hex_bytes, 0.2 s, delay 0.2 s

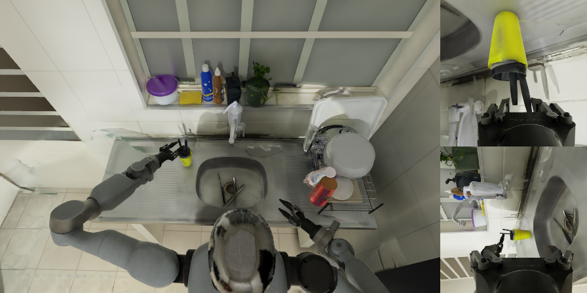R 248 1094 397, -68 17 71, 12 99 -12, 85. L -236 1111 735, 52 37 77, -82 -3 57, 39. Camera 1287, -2 84 54, 100 2 0

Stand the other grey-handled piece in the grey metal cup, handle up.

80080080080080080027887573264577891E75E9B8
